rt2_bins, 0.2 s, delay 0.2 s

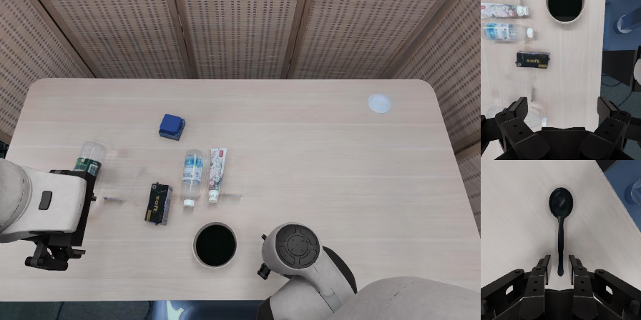R 309 -107 26, 1 0 -100, -81 59 -1, 24. L 332 256 320, 1 -1 -100, -100 -3 -1, 85. Camera 266 -16 808, 37 1 -93, 4 -100 0

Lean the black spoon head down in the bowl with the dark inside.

0 128 128 128 128 128 128 184 128 128 128 128 128 128 0
